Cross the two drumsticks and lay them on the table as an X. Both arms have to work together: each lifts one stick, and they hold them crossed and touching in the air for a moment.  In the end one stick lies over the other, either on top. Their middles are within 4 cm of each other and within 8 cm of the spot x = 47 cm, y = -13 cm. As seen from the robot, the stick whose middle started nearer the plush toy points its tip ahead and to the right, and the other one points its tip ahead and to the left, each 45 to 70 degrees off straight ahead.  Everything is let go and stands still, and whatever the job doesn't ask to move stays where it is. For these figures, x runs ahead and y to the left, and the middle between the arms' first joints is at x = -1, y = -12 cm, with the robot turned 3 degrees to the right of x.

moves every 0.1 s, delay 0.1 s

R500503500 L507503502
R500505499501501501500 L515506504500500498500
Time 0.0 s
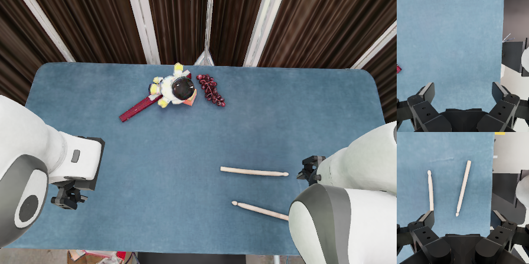C568 R562647264499600494493494400085e554558151 L438644276501600500492500400085e429558159

R500512498501502502500 L535514509500500496500
R501519497501504503500 L553523513499500494500
R501526496501505504500 L567531516499500494500
R500530495501507504500 L573537518498500493500
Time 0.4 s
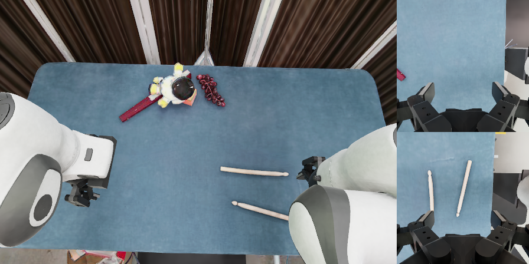C568 R563649264498600495493495400085e554558151 L447646278505600501491502400085e429557162

R500532495502507505500 L575539519497499493500
R500532495502508505500 L574540519497499492500
R501532495501508505500 L574538521497499492500
R501531495501508505500 L575536523497499492500
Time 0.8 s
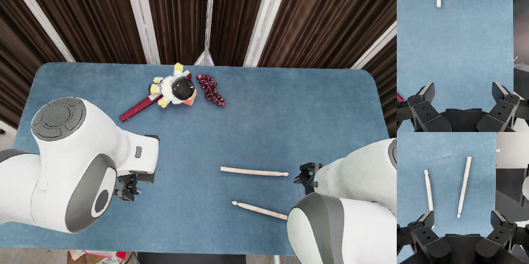C568 R563656263495600497488496401085e555557151 L469655282512599501490502401085e430553174

R501531496501508505500 L576535524497499492500
R501531496501508505500 L577535524497499492500
R502531496502508505500 L578536524496499492500
R502532495502508505500 L578537524496499492500
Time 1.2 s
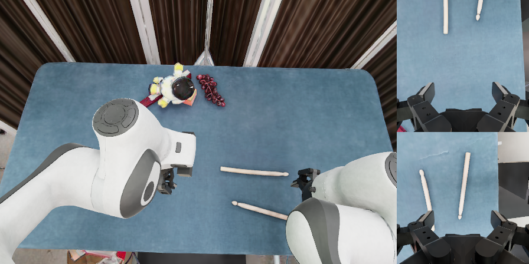C568 R563664262491600499483497402085e555557153 L490664286520598500490503401085e434550190

R502532495501507504500 L578538525497499492500
R502532494501507504500 L579539525497498492500
R502531495501507504500 L577538524497498492500
R502530495502507505500 L576537524497498492500
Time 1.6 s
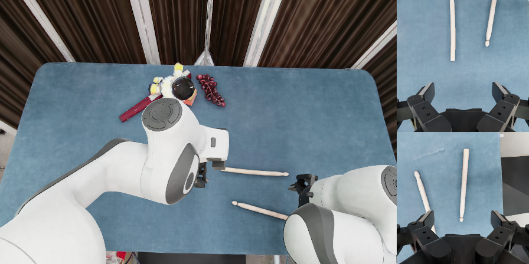C568 R563671261487599501477498403085e556556155 L512672291528596499489502401085e442552207

R502525496501506504500 L562531521497499494500
R501520496501504503500 L549526517498499495500
R501514497501502502500 L531518513498498497500
R500509498 L518511509499498498500
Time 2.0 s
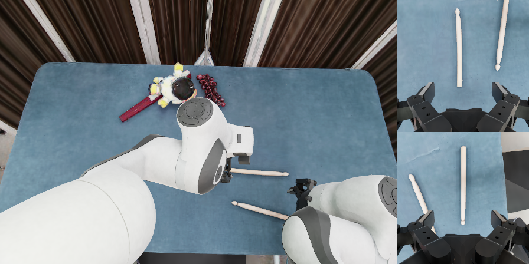C568 R563677260485599503472499404085e557555158 L528680295532595497489501401085e449556220

R500507498 L510506506
R500506498 L507504504
R500506498 L506504502
R500506498 L505505502
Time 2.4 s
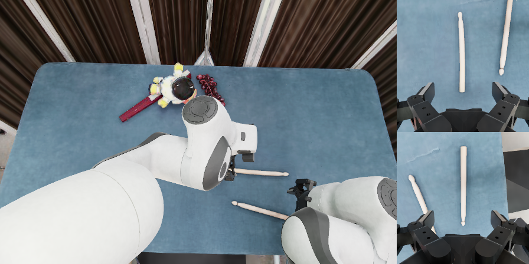C568 R563678261485599504472499404085e557555158 L530681297533594497489501401085e450558223

R500505498 L505505501
R500504499 L505504501
R501502500 L504503501
L502501500
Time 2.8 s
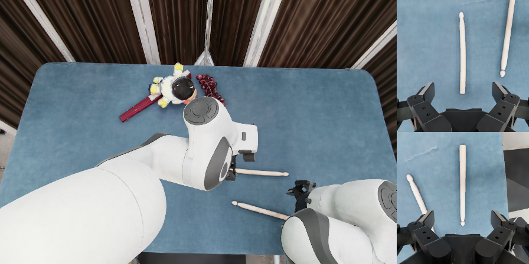C568 R563679260484599504472499404085e557554159 L531682297534594497490501400085e451558224

hold
hold
hold
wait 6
R503507499500500502460 L500506500500500500460
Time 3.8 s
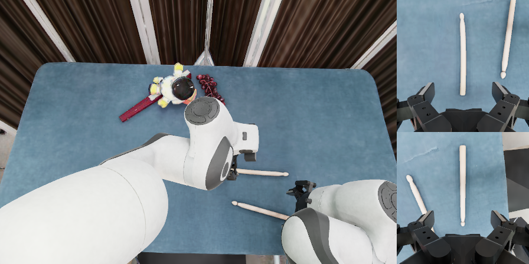C568 R563679260483599504472499404085e557554159 L532683297534594497491500400085e451558225

R506515498501500504460 L502512499500500500460
R513531496502500508461 L504526499500500500461
R517544493502500510470 L507539499500500500471
R519554491502500512480 L508549498499500500480
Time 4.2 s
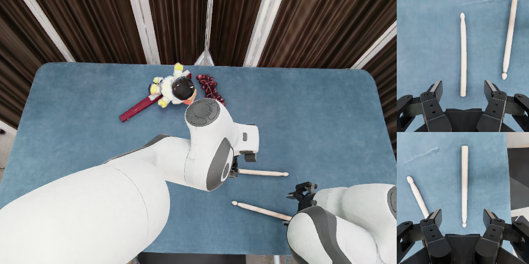C568 R566683260478597507471501404058e559553163 L533685297534594498491501400057e452559227

R519558491501499512489 L509554498499501500490
R519555492500498510500 L510550500
R521550493500498509500 L511544502
R519542498499497506500 L511537504
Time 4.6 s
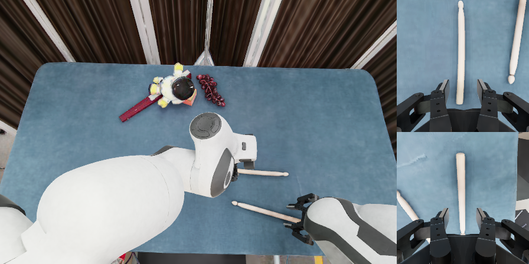C568 R571698256464592512470501405042e567551180 L534699295534594497493500400042e456564234

R516537502499497503500 L510533505
R509529504498496501500 L508527505
R501523504497496501500 L506523505
R497516504497497502500 L505517504
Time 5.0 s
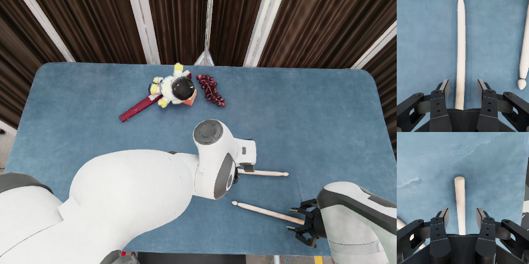C568 R577708255461591514470502405042e566552199 L536707296534594497493499400042e460569240

R494511504498497503500 L504513504
R493506504499498503500 L504508503
R491502505499498503500 L503506503
R490500505499498503500 L503504503
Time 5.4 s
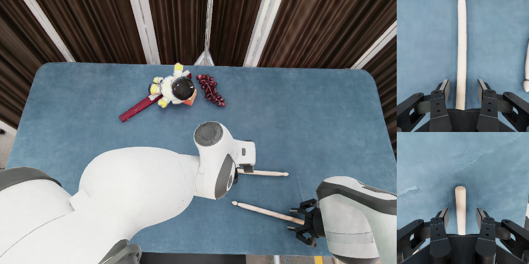C568 R579711255462592512471500404042e563553208 L536710296534594497493499400042e461571242

R489499505499498503500 L503504503
R489500504499499504500 L502504503
R491500503499499503500 L502504502
R495501502 L502504502
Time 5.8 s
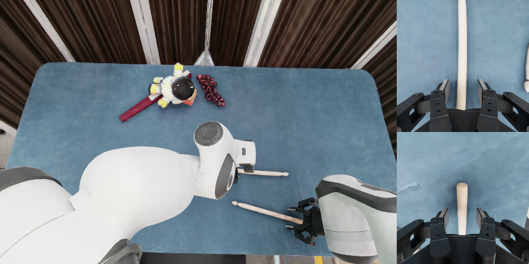C568 R577711256460591511472500404042e563554209 L537710296534594497492499400042e461572242

R498501501 L501504502
L501502501
hold
hold
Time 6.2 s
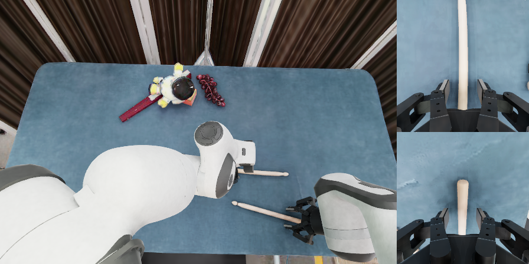C568 R576711256459591510473499404042e562554210 L537711297534594497491500400042e461572243

hold
hold
R500499500500501500460 L500499500500500500460
R500499500500500500460 L499499499500500500460
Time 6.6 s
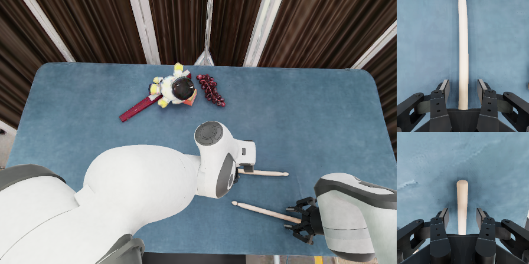C568 R576711256459591510473499404041e562554210 L537711297534594497491500400040e461573243

R500499500500500500461 L499499499500500500461
R500499500500500500470 L499499499500500500471
R500499500500500500480 L499499500500500500481
R500499500500500500486 L499499500500500500486
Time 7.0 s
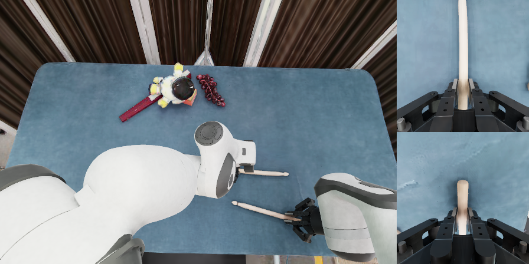C568 R576711256459591510472498404014e563554210 L537711297534594497491500400014e461572243

R500499500501500500486 L499499500500500500486
R500499500501500500486 L499499500500500500486
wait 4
R499490500 L499487500
R499481500 L499475500
R489468506500501500490 L490456499500497500490
R478457513501503500490 L481441497499494501490
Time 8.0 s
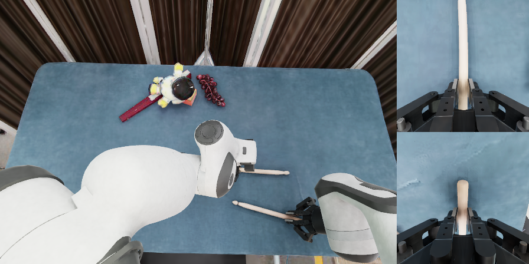C568 R576709257459591509473497404014e564553206 L538709298535594498491501400014e460571241

R463456524502506500490 L465436495498489501490
R452460532504508499490 L452437493498486502490
R447472535503508498490 L444451491498485502490
R445485534501507497490 L441465490497484503490
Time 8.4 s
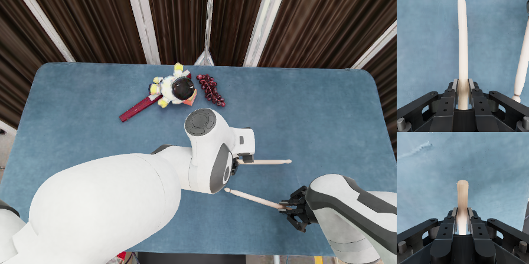C568 R566697265458590512468497405014e568551191 L532692300537593502499502400014e454562231

R445496534500508497490 L442481489497484503490
R447503536499508497490 L445492489497484502490
R450506540499508496490 L447497490497484502490
R452508543498508496490 L449499492498483501490
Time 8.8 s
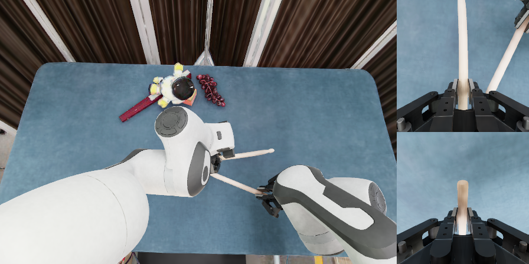C568 R548693275457589517461499408014e565551192 L517686300535593506513501401014e448556222

R453510545498508495490 L450498495499483501490
R452511546498508495490 L451497496499483501490
R451512546498508495490 L452496497499483501490
R450512546499508495490 L452496497499483501490
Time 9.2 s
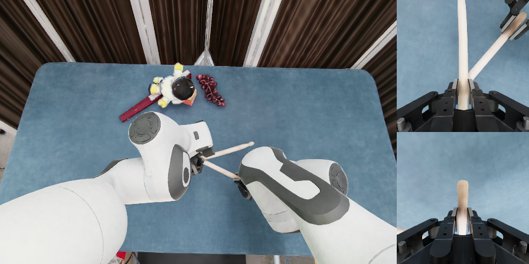C568 R532692287458589519455498411014e556552201 L503686301534594510528500404014e444554217

R455513543499508495490 L454498497499483501490
R461513539499508496490 L456500496499483500490
R475512528499507496490 L465506495499486500490
R487511520499505496490 L474511495500489500490
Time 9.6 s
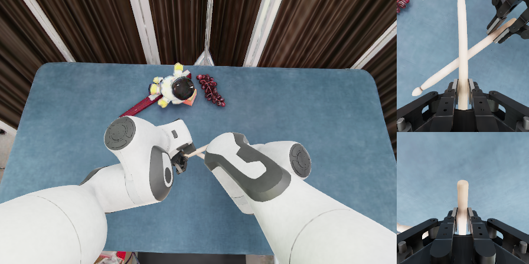C568 R517693298460589521450498414014e546554209 L490687302531594515542500409014e442553214

R496510512500504497490 L485513495500493501490
R500508508500503497490 L492513496500496501490
R501507506500502497490 L496512498
R501506505501502497490 L499511499
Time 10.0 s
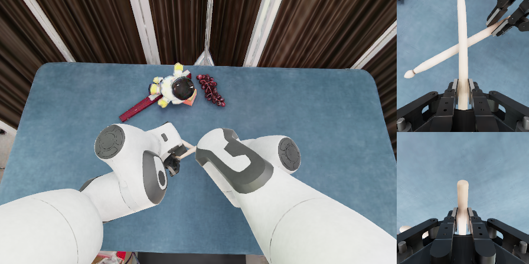C568 R515694301462590521448497415014e543556212 L485689301530594517549500413014e441553214

R501506505501502497490 L500510499
R500505505501502497490 L501510499
R499505504 L502510498
R499504503 L502509499
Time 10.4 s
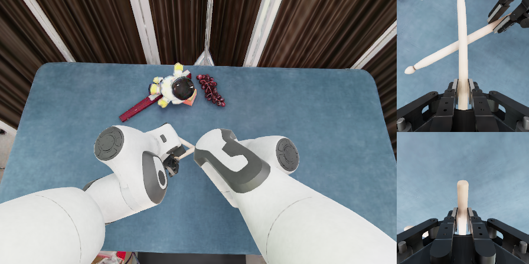C568 R515694301463590522447499415014e542556213 L484690301530594518550501413014e442553215

R500503502 L503508499
R501501501 L503506499
L503505500
L503504500
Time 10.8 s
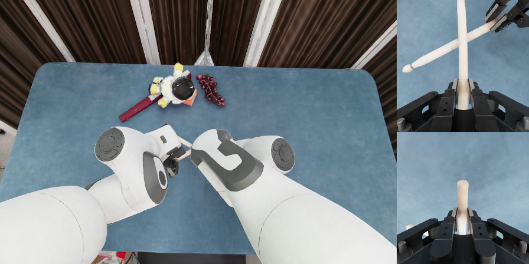C568 R515695302465591522446500416014e541557214 L484691301530594518550500413014e442553216

L503504500
L503504500
L503504500
L502503500
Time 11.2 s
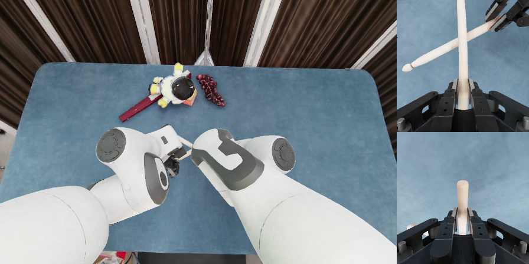C568 R515696302465591522446500416014e541557214 L485692301530594518550501413014e442554216

R499498499 L501503500
R499498499 L500502500
R498498499
R498498499
R498498499
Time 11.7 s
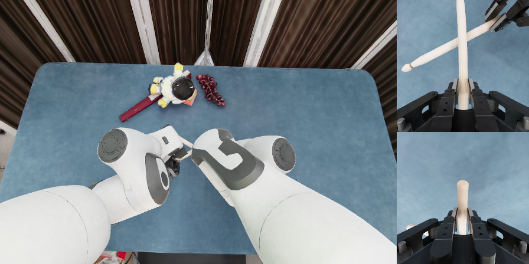C568 R515696302465591522446500416014e541557214 L485692300530594518549501413014e443554217

R499498499
R499497499
R499497499
R499497499 L500501501
R500498499 L500502501
R500498499 L500503500
L500503500
L500503500
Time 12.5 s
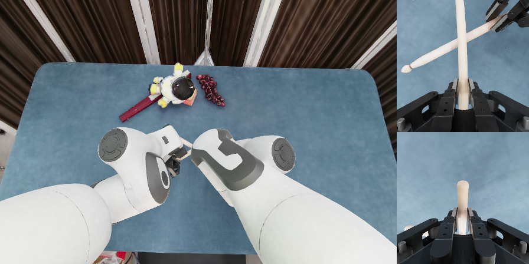C568 R515696302465591522446500416014e541557214 L485693301530594517550500413014e443554218

L500503500
R500504499 L500507500
R500510499 L499512499
R500519499 L499521500501501499490
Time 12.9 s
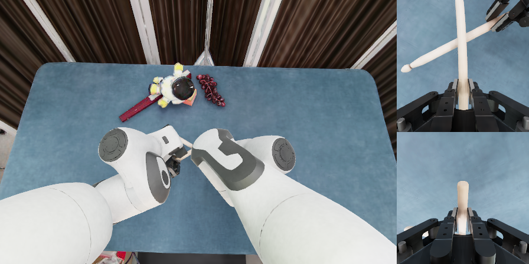C568 R515696302465591522446500416014e541557214 L485694301530594517550500414014e443554219

R500528500 L499528500
R501535501 L500533501
R501539504 L500534502502501500490
R500537507 L500529504
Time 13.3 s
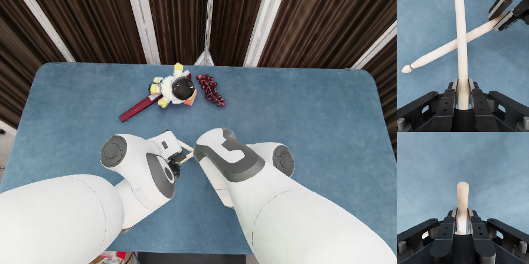C568 R515700300464590523446499416014e539558216 L485700299532593517550499413014e445557224

R499533509 L499524506
R499526509 L498517507
R499521509 L498512507502501499490
R499515509 L498506506
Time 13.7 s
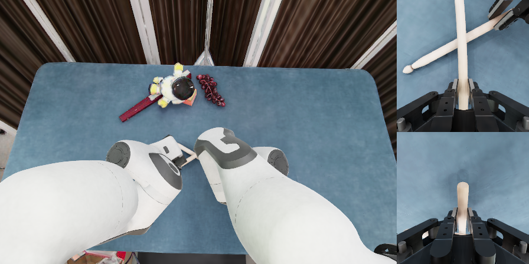C568 R515707300465591523446500416014e535561221 L486708299532593517550499413014e447560231

R499513508 L498503505
R499512506 L498501504
R499512505 L499500503
R499512505 L499500502
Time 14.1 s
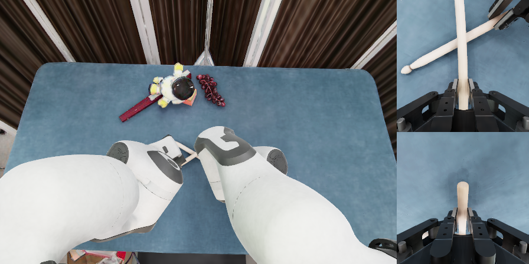C568 R515708301465591523446500416014e535562222 L485709300533593518549499413014e447561234

R499511505 L499500502
R499511504
R500510503
R501508502
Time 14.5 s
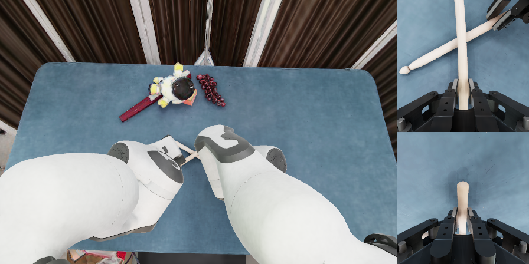C568 R515709302464590523446500416014e534563224 L485709300533593519549500413014e446562234

R502506500
R503503499
R502501498
R502499498 L500498501
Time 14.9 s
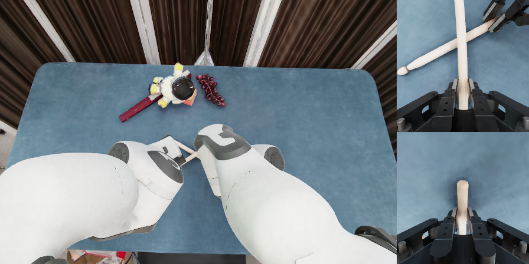C568 R514711302464591522446499416014e533564225 L485709300533593519549500413014e446562234

R502499498
R502499498
R502499498
R501499498
R501499498
R501499498
R501498498
R501498498
R501498498500499500529 L499499500500499500529
R500498498500499500529 L499499500500499500529
R500498499500499500528 L499499500500499500528
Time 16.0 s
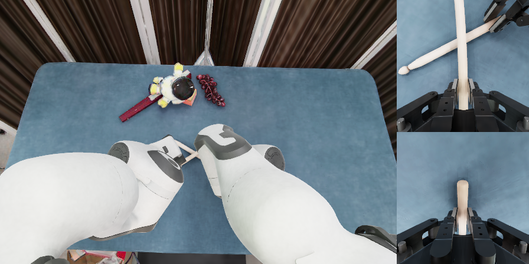C568 R515711302464591522446499416019e533564225 L485709301533593519549500413019e446562234

R500497500500500500519 L500499500500500500519
R499497501500500500510 L500499500500500500510
R499497501
R499497501
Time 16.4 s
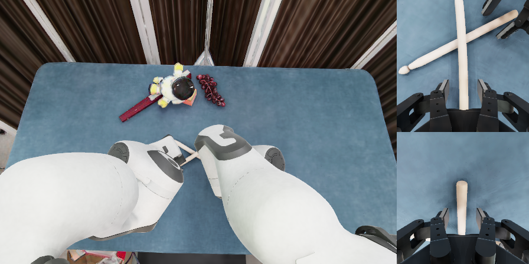C568 R515711302464591522446499416042e533564225 L485709301533593519549500413043e446562234

hold
hold
hold
hold
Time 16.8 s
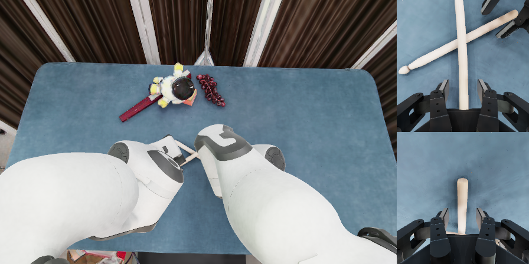C568 R515711302464591522447499415042e533564225 L485709301533593519549500413043e446562234

hold
hold
R500488500 L500487499
R500475500 L500474499
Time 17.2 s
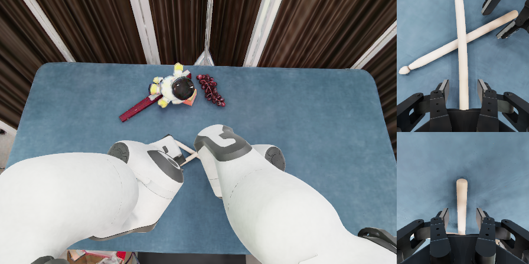C568 R515710302464591521446499416042e534563224 L485709301533593519549501413043e446561233

R506455500501500500517 L497455497499500500516
R511439500501500501517 L494440492499500500516
R530430498501501501531 L483432488499500499530
R546427494501501502522 L473429484499500499521
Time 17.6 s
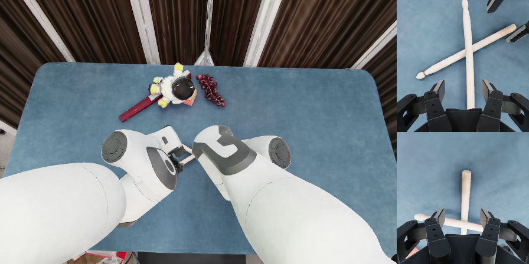C568 R517700304466592521447500415058e540559218 L485697305532593520549502413059e444557225

R550441490500501503522 L469443482498500500522
R547456487499501505513 L469458481498500500513
R529475487499500504506 L478478482497500501506
R513489489498500503500 L487493484
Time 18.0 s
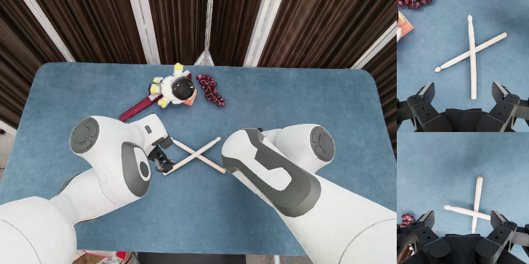C568 R532682304466591523446502416084e554552204 L478679304533592521550502413085e438551207

R500498492498499502500 L494501487497501501500
R495503495498499501500 L497505489
R495503497 L498505491
R495503498 L498503493
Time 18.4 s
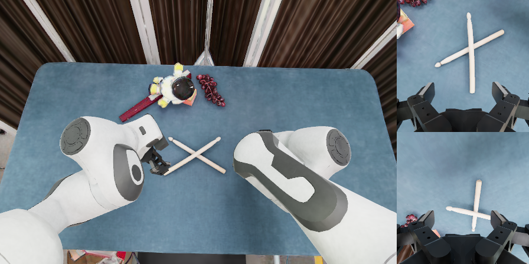C568 R535680302465591524445501416085e557551199 L476678302533592520550501413085e437551203

R496502499 L498501497
R497502500
hold
hold
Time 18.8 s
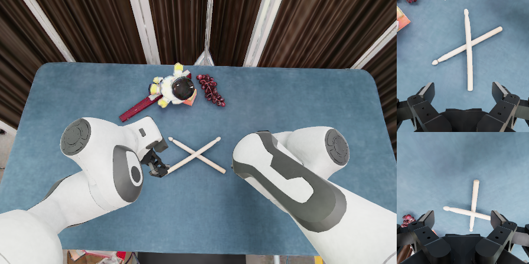C568 R534680301464591522446500416085e557551199 L475679301532593518549500413085e437551202

R500501502
R501501502
R501500502
R500500503
R500499503
R500499503
R500499502
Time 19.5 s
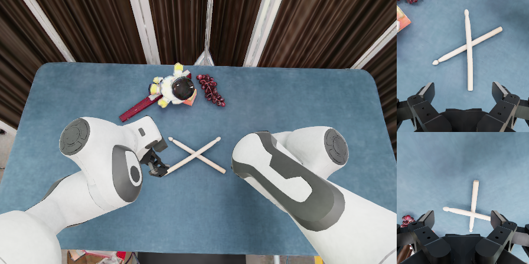C568 R534681301465591522446499416085e557551200 L475679301532593518549500413085e437550202

hold
hold
hold
hold
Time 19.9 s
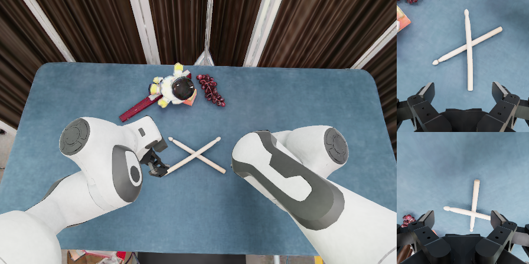C568 R534681302465591522446500416085e557551200 L475679301532593518549500413085e437550202

hold
hold
hold
hold
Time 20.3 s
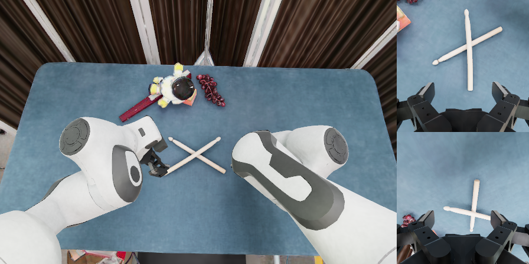C568 R534681302465591522446500416085e557551200 L475679301532593518549500413085e437550202

hold
hold
hold
hold
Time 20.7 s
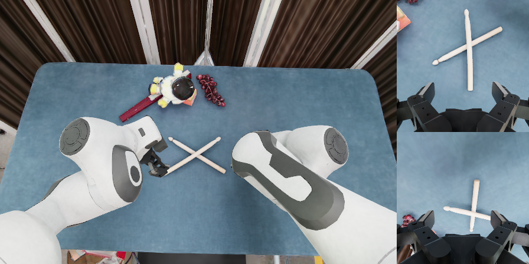C568 R534681302465591522446499416085e557551200 L475679301532593518549500413085e437550202

hold
hold
hold
hold
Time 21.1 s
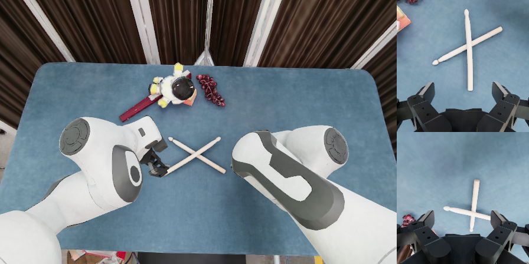C568 R534681302465591522446499416085e557551200 L475679301532593518549500413085e437550202

done
